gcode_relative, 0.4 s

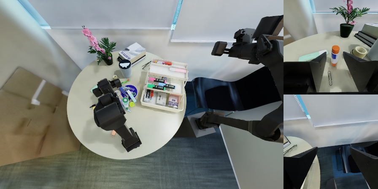R 328 -360 285, 71 -27 -64, -38 -93 -2, 86. L 427 348 62, 90 25 -37, 27 -96 0, 44. Camera 12 182 652, 41 -10 -91, -23 -97 1

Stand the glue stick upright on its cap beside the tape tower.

T2 G91 G1 X-10.3 Y-2.7 Z17.1 A0.0 B0.0 C0.0 S44.2
